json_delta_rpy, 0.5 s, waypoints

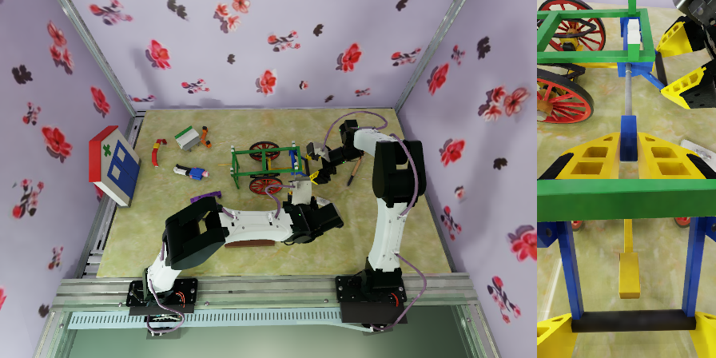R 404 -158 48, -1 79 -61, 100 2 0, 79. L 269 -100 108, 87 1 -49, 3 -100 4, 11. Camera -106 -5 847, 50 -1 -86, -1 -100 0

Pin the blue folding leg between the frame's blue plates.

{"right": {"position": {"x": -0.1, "y": -0.1, "z": 0.6}, "rotation": {"roll": 0.0, "pitch": 0.2, "yaw": 0.0}, "grip": 0.41}, "left": {"position": {"x": 42.5, "y": -0.2, "z": -0.7}, "rotation": {"roll": -1.6, "pitch": 0.3, "yaw": -0.3}, "grip": 0.00}}
